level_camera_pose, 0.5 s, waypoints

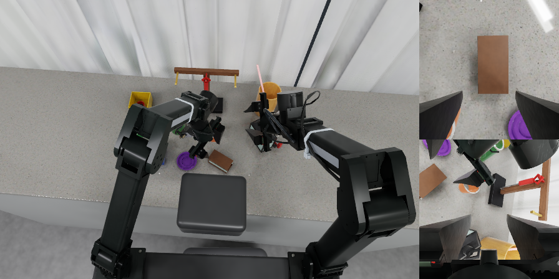R 120 716 426, -52 69 50, -11 -64 76, 54. L 12 849 388, 28 95 -15, -55 3 -83, 65. Camera 920, 0 89 45, 100 0 0
R530679357448569550489436576054 L503712347528595485445503417065

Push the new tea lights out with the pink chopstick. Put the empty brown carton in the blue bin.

R534678366449565556459424550036 L502713346525595483445500417066
